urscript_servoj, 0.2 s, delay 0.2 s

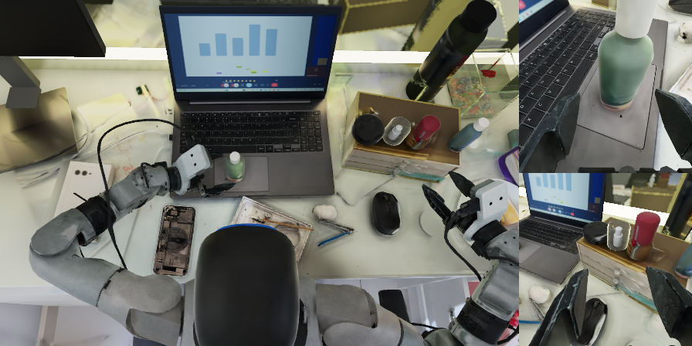R joints 29 -59 -67 -8 53 39 63, 217 -343 182, 87 39 -31, 41 -91 0, 51. L joints -64 78 -80 -14 -69 -2 -25, 290 49 51, 31 -85 -43, -94 -35 1, 67. Camera -8 10 839, 35 -4 -94, -2 -100 4
servoj([0.4995, -1.0324, -1.1656, -0.1322, 0.9188, 0.6758, 1.1082]) # right
rq_move(97) # right
servoj([-1.1227, 1.3695, -1.3933, -0.2500, -1.1989, -0.0280, -0.4347]) # left
rq_move(47) # left

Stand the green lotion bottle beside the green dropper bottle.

servoj([0.3094, -1.0559, -0.8740, -0.4500, 1.0524, 0.7080, 0.9537]) # right
rq_move(100) # right
servoj([-1.0186, 1.7122, -1.3905, -0.3161, -1.2872, -0.2369, -0.6008]) # left
rq_move(46) # left
